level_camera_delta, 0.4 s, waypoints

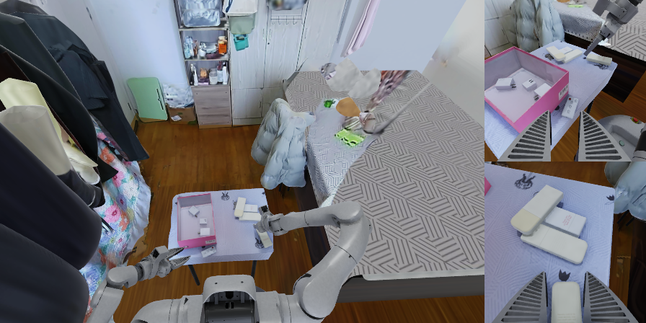R 120 1231 644, -16 88 45, 94 -1 35, 59. L -261 1119 426, 54 64 54, 71 0 -70, 45. Camera 1281, 1 73 68, 100 -1 0

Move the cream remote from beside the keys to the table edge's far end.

R415478552509544502515 L500500500500500500501
